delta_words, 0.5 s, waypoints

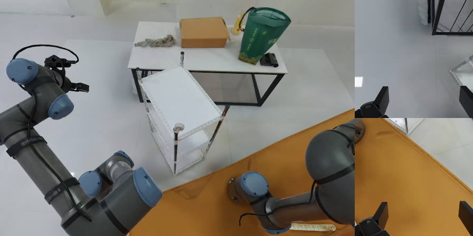R 787 806 319, -47 86 18, 36 0 93, 88. L -449 642 528, -3 87 50, 100 3 1, 88. Camera 1060, 2 86 51, 100 -2 0

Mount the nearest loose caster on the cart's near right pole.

R right 151 down 113 near 96 ccw 31 tipleft 1
